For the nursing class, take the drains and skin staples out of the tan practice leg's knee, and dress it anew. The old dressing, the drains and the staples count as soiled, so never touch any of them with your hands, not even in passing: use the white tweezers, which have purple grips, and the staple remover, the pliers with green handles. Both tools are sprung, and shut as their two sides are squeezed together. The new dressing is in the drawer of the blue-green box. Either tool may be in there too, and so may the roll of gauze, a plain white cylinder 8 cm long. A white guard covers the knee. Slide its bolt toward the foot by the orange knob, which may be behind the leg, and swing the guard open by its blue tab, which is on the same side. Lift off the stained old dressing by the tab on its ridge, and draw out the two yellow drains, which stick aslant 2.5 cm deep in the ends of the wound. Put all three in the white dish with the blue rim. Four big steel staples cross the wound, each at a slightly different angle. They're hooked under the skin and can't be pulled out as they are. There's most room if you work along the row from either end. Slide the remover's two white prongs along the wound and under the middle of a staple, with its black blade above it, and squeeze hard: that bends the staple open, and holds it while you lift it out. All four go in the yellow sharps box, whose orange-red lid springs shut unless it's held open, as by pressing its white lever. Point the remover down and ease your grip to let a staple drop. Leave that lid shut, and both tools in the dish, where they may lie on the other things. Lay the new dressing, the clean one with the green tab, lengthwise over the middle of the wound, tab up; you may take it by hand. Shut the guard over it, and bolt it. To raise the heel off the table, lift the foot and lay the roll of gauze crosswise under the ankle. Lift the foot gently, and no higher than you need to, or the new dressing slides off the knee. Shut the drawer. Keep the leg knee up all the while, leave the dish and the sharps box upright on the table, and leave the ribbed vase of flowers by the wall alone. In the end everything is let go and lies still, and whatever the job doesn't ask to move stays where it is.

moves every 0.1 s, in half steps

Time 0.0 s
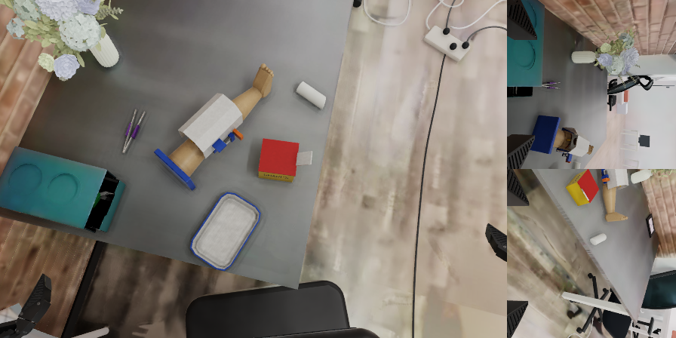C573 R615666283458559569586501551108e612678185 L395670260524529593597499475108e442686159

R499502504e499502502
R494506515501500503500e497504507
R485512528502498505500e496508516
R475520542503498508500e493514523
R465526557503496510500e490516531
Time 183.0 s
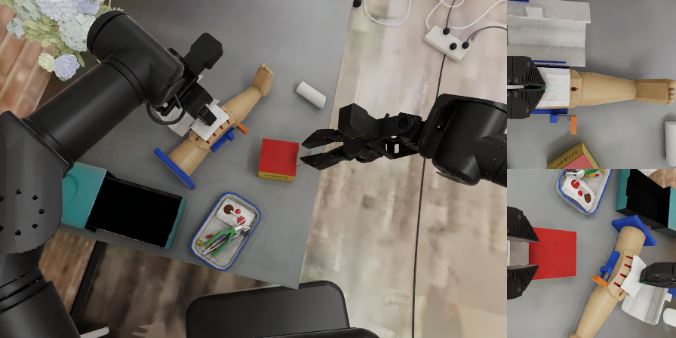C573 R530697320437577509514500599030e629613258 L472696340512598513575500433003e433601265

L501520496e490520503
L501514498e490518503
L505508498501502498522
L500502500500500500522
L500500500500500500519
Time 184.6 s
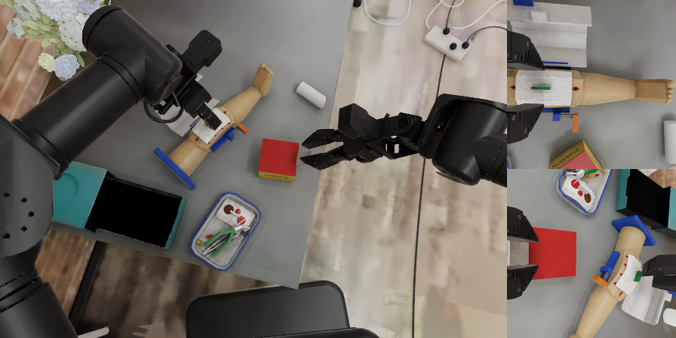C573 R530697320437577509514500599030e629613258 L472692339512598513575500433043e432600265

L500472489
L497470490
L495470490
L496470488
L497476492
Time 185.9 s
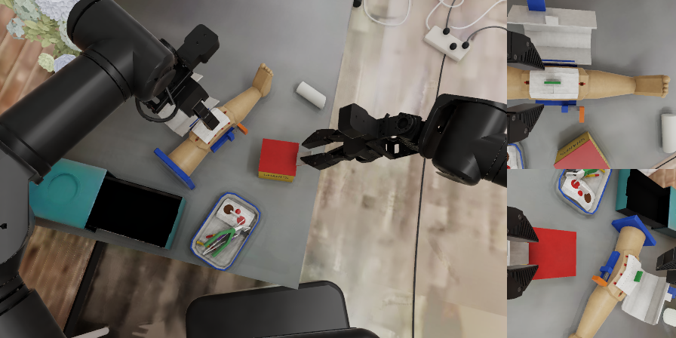C573 R530697320437577509514500599030e629613258 L471684336512598513574500433043e430596262

L508532458497510514500e504498501
L508548435494514521500e508498501
L505558416494518528500e514496503
L500562399492524531500e516496504
L488560388491526535500e518496505
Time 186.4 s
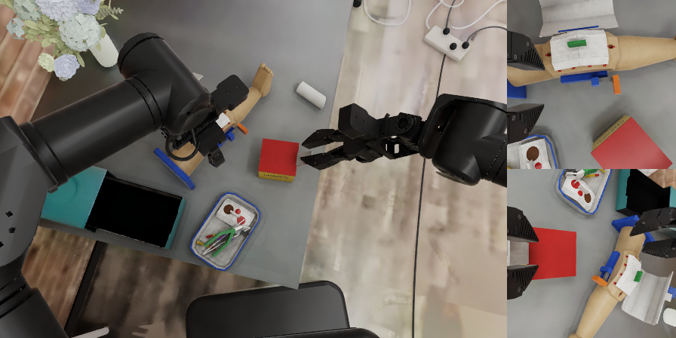C573 R530697320437577509514500599030e629613258 L473696320494599509564511424043e431595263

L478554380490528537500e518496505
L467544380492532538500e518496505
L459534385493532536500e516494502
L455524395493532534500e516494502
L454514409493530529500e514496503
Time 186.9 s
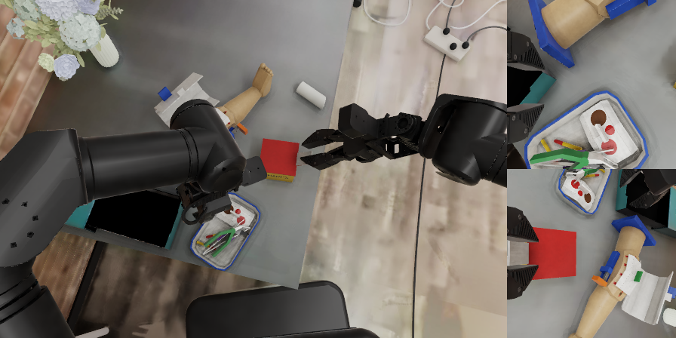C573 R530697320437577509514500599030e629613258 L463706289463592509534523409043e436593263

L461508425493526523500e510496502
L468502445495520518500e508498501
L479500466498512512500e506498500
L490500487500506504500e504498501
L496502499
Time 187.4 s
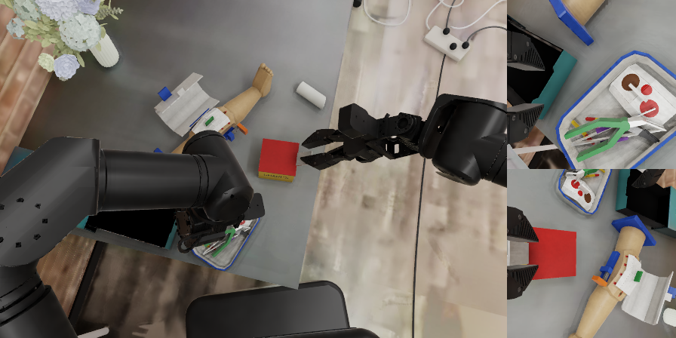C573 R530697320437577509514500599030e629613258 L458706279455588512520523405043e437593264

hold
hold
hold
L498512499499498502460
L498524499499498502460
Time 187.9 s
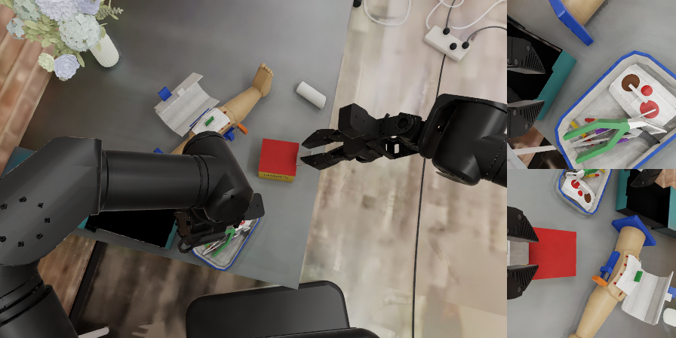C573 R530697320437577509514500599030e629613258 L458707279455588512520524405035e437593264

L501532498500500500465
L501532498500500500485
L501528498
L496528500
L492530503
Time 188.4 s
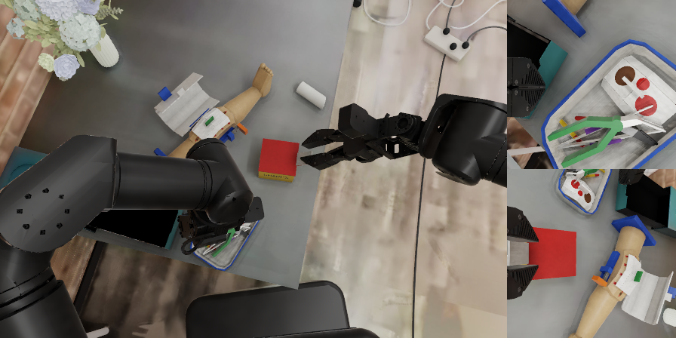C573 R530697320437577509514500599030e629613258 L458714279454588512520524405000e438598266

L491530501
L491530501
L493518502
L490510503
L485506505
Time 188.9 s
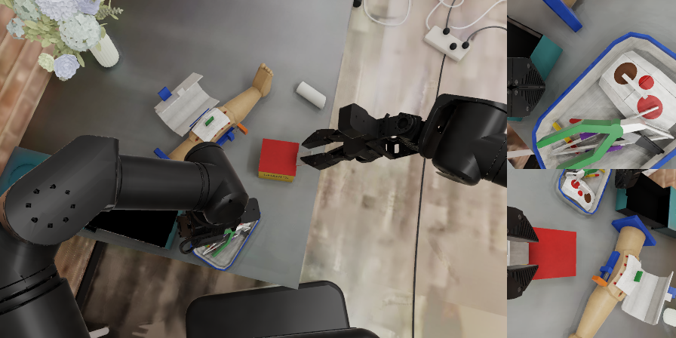C573 R530697320437577509514500599030e629613258 L456719280454588513519524405000e437602267

L481504504
L482502502
L478502502
L473502504
L471502504
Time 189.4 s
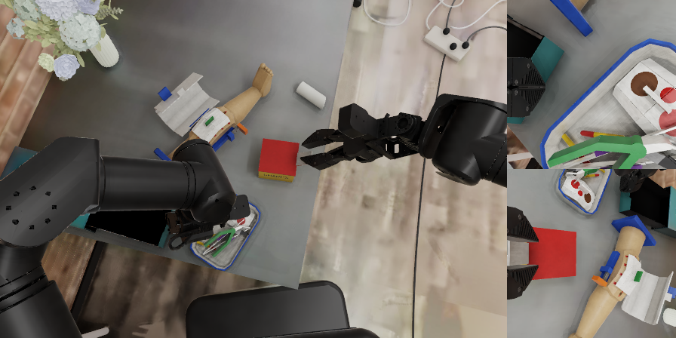C573 R530697320437577509514500599030e629613258 L450720282454588513520524405000e432602266

L471500504
L471500504
L473500504e487486490
L473500504e493482491
L474498505
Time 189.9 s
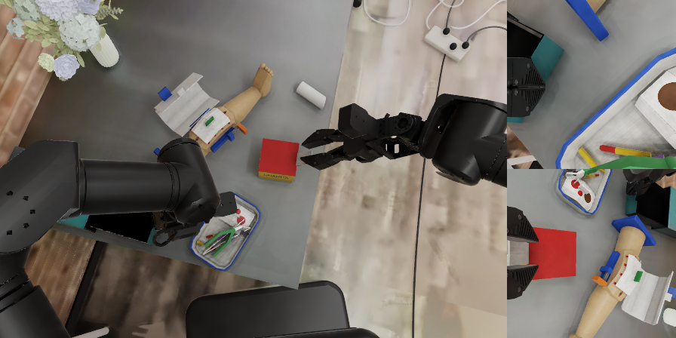C573 R530697320437577509514500599030e629613258 L444720283455588512520523405000e428601264

L474500505
L474500507
L470500506e491484490
L470500506e495478490
L467498507
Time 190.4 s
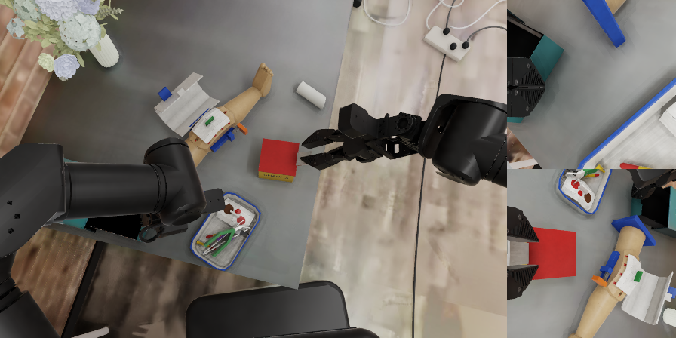C573 R530697320437577509514500599030e629613258 L437720285455588512520523405000e425599261

L467498507
L469498507
L474498505
L475500503e497486492
L473500504e497484492
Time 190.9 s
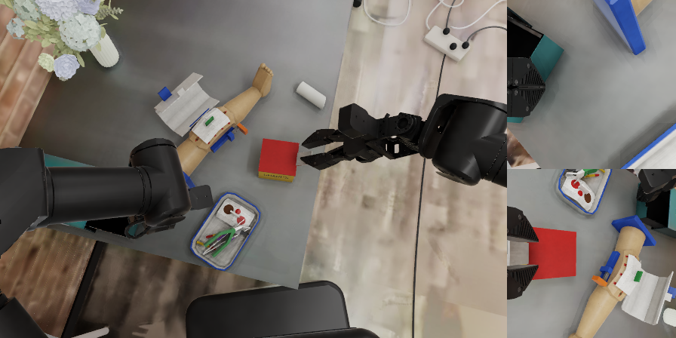C573 R530697320437577509514500599030e629613258 L431720286455588512520523405000e421598259

L467498507
L469498507
L470500506
L470500506
L470500506
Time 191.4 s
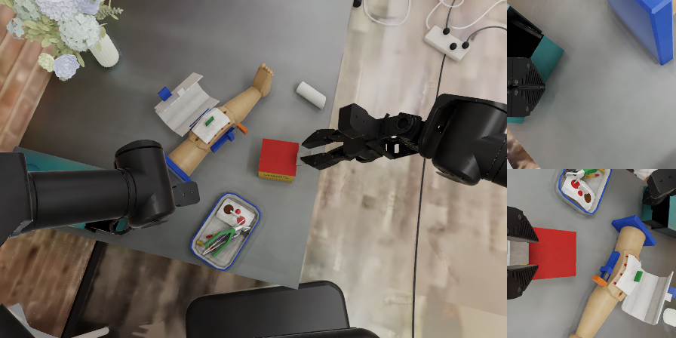C573 R530697320437577509514500599030e629613258 L423720289454588512520524405000e418596256

L475500503
L474500505
L472500506
L470498506
L470498506
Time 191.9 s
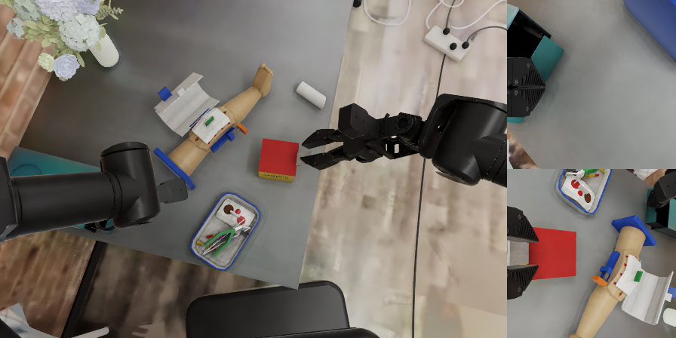C573 R530697320437577509514500599030e629613258 L417720290454588512520523405000e414595254

L469500507
L467500507
L467500507
L474498505
L476498506
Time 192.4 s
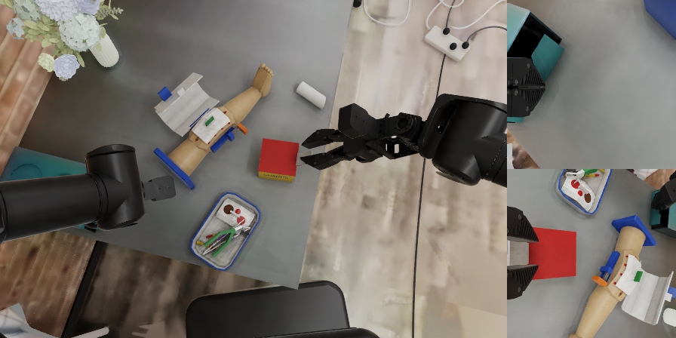C573 R530697320437577509514500599030e629613258 L411720292454588512520523405000e412594252

L476498508
L476498506
L481498505
L497496501
L510492497
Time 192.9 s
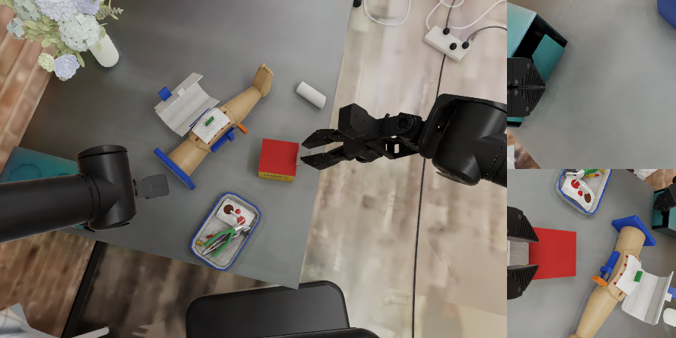C573 R530697320437577509514500599030e629613258 L407720292454588512520523405000e411594250

L518484498500498500530
L520478499500500500530
L517474500500502500525
L519474496500502500510
L513480499
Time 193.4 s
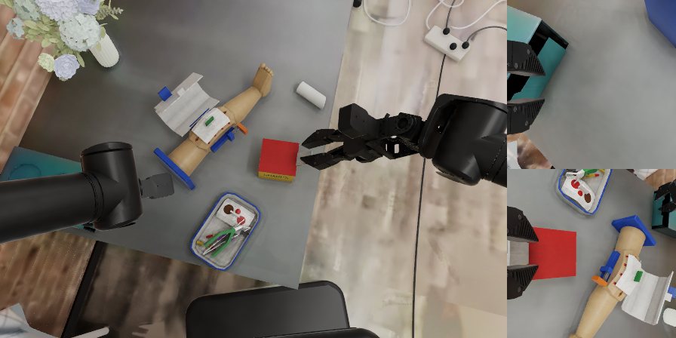C573 R530697320437577509514500599030e629613258 L411715291454588511520523405029e412591250

L514480501
L516478498
L520474499
L518474498
L513480499
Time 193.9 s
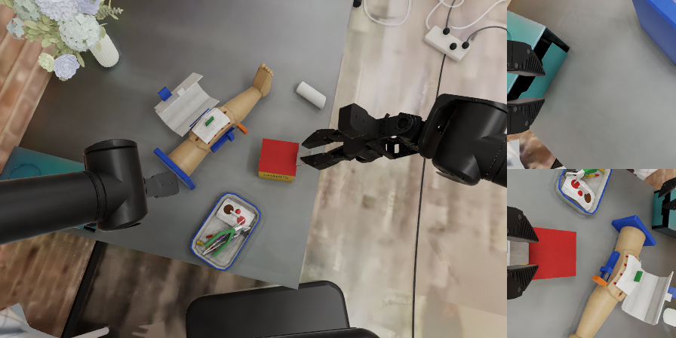C573 R530697320437577509514500599030e629613258 L415710291454588512520523405029e413588249

L506490500
L502496501
hold
hold
R495498509e495500507
R477494532504506501500e481496522
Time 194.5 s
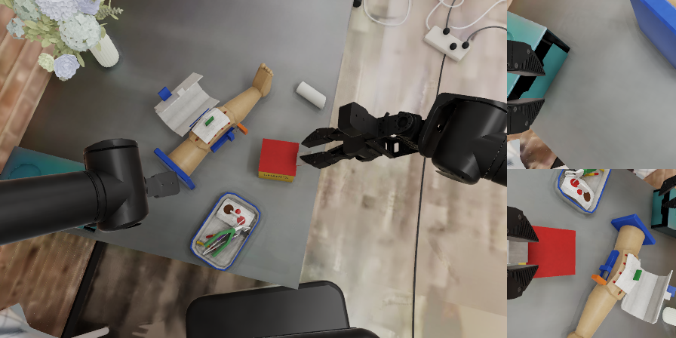C573 R529697322437577510515499599030e627612260 L415709290454588512520523405029e414587248

R448490561507512503500e460494542
R419484582511514504500e436494561
R389476598514518508500e414496572
R364472602515522510500e396500575
R342470593513526511500e377508573
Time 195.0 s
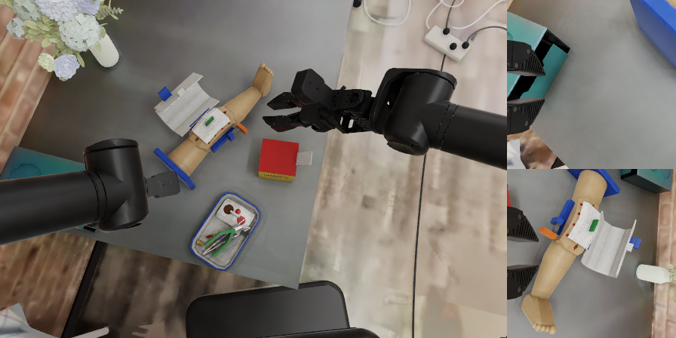C573 R505691346436570531534490593030e609612275 L415709290454588512520523405029e414587249

R326468578509528514500e365514566
R317468556506528517500e358522552
R324476533502528518500e359526538
R335482511498526516500e365530523
R355490493495524513500e378530511
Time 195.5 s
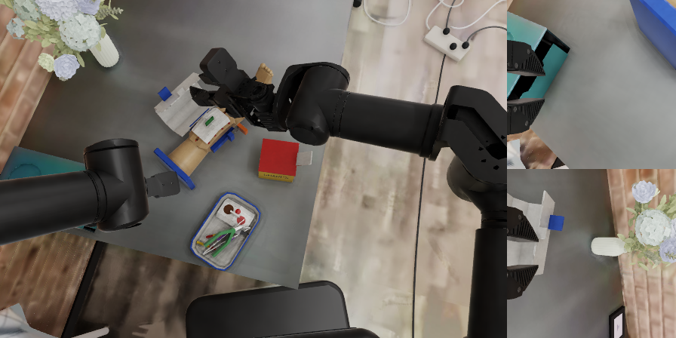C573 R464684358438560551559493580030e577617285 L415709290454588512520523405029e414587249

R381494482491522512500e397526501
R410500478492516510500e422520496
R446500483494510504500e453512495
R478502491e482506497
R494500498
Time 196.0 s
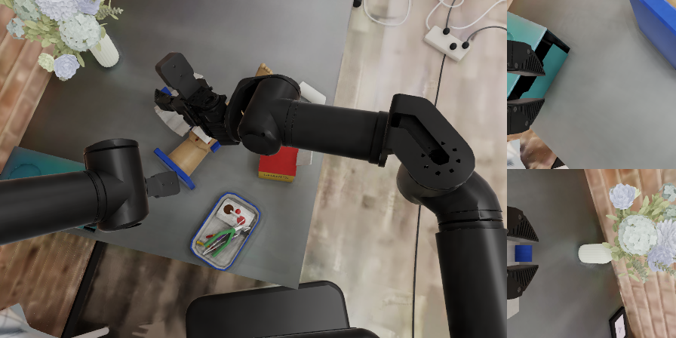C573 R448683354441560554567500574030e561620285 L415709290454588512520523405029e414587249

hold
hold
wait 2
R498514499500500500515
R497524501500500500514
R498528499500500500511
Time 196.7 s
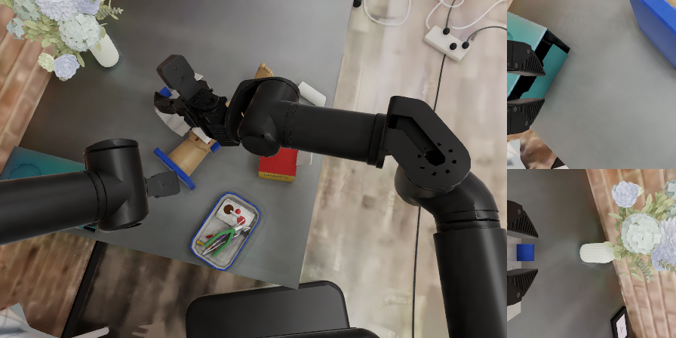C573 R448686355441560554568500574041e560622285 L415709290454588512520523405029e414587249

R492526505
R485522511
R480520514
R482518512e477524493
R487516512e481524495
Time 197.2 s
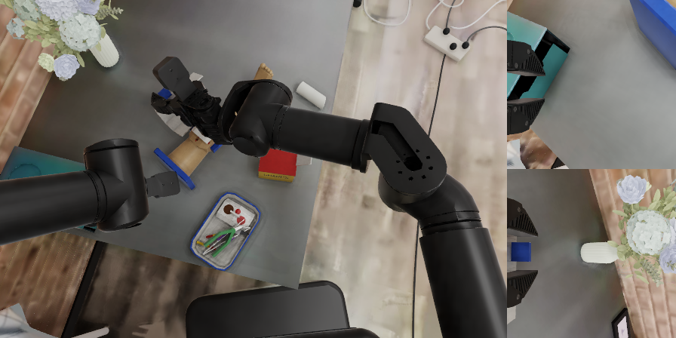C573 R445690358441560554567499574044e556626283 L415709290454588512520523405029e414587249

R489512506
R490508503
R494504500499498502495
R496502499500498500495
R498502499500500500495
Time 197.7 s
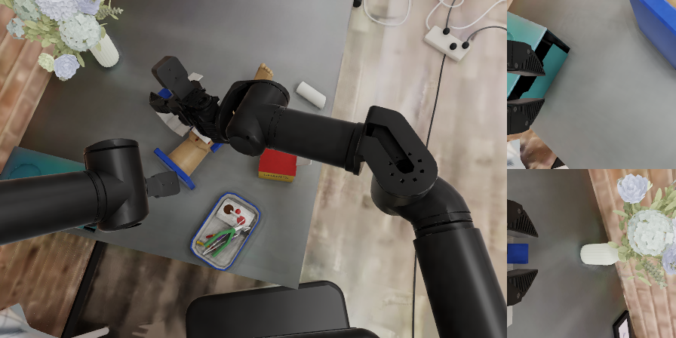C573 R444692358440560554567500574040e554628283 L415709290454588512520523405029e414587249

R499502502500500500495
R498500499500500500495
R498500499500500500495
R499500497500500500495
R499502497500500500495
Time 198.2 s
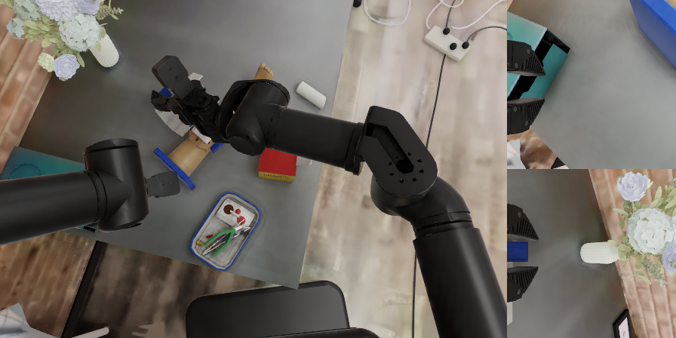C573 R444692359441560554567500574033e554628283 L415709290454588512520523405029e414587249

R499500497500500500495
R498500499500500500495
R498500499500500500495
R498500499500500500495
R498502499500500500495
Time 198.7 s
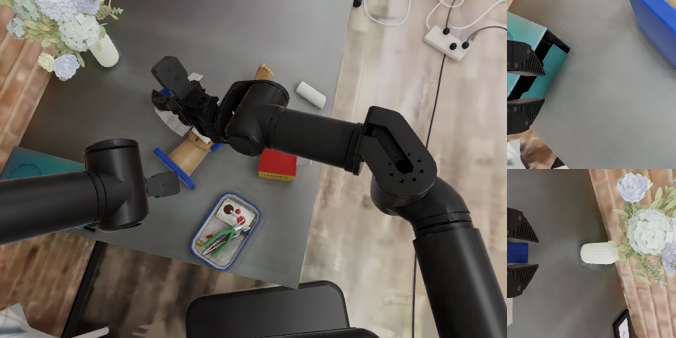C573 R444692358441560554567500574027e553628283 L415709290454588512520523405029e414587249

R498500499500500500495
R500500500500500500495
R500500500500500500495
R500500500500500500495
R507492494500500500508
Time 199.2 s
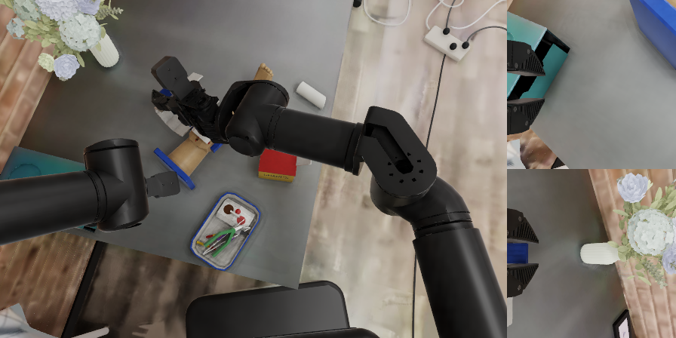C573 R444692358441560554567500574026e554627283 L415709290454588512520523405029e414587249

R511484487
R514478486501500503500
R514478486
R517480485
R517480483
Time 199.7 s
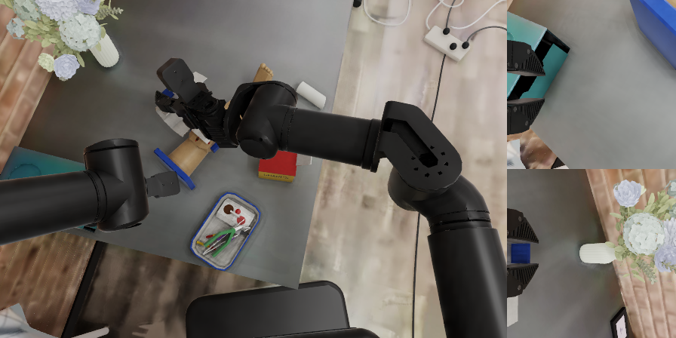C573 R447687355440559555568500574026e561626284 L415709290454588512520523405029e414587249

R517482483502498501500e535504505
R517482483e535506503
R517486483
R520488482501500503500
R521488480
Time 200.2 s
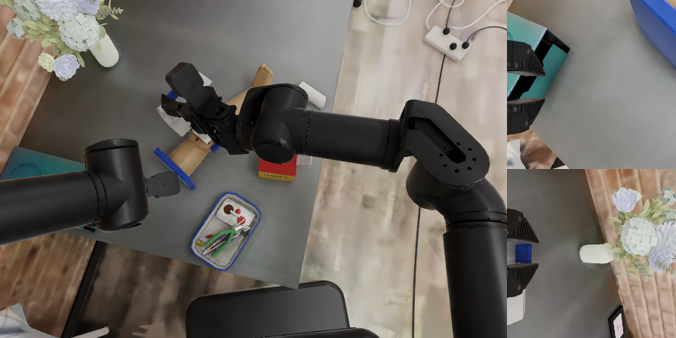C573 R452683351439557555567499574026e569626285 L415709290454588512520523405029e414587249

R521490480
R521494480
R522496481501500503500
R522496481
R522498481
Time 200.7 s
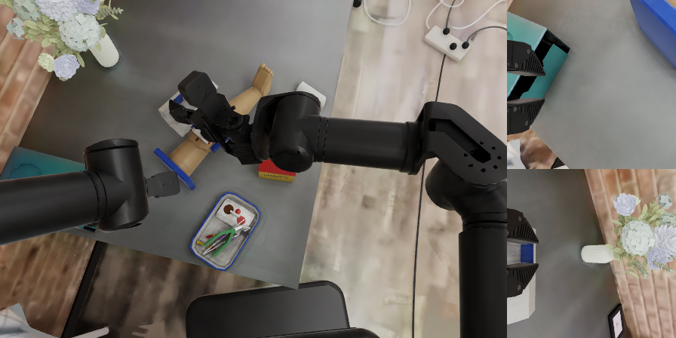C573 R457681346439556556567500574026e577626285 L415709290454588512520523405029e414587249

R522500481
R523502479
R523504479501500503500
R522506481
R523510479
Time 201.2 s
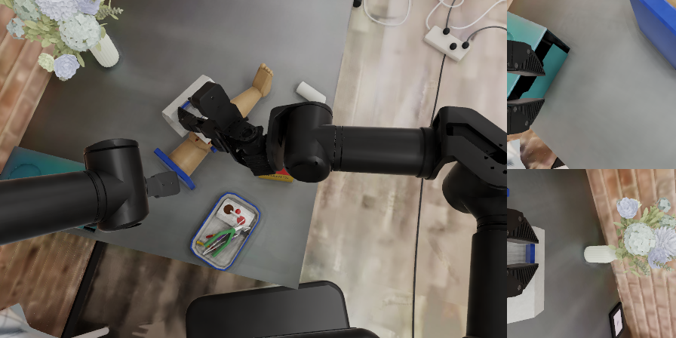C573 R462681341438554556567500574026e584627284 L415709290454588512520523405029e414587249

R523512479
R523514479
R522516481500500500500
R522520481
R523522479500500500500
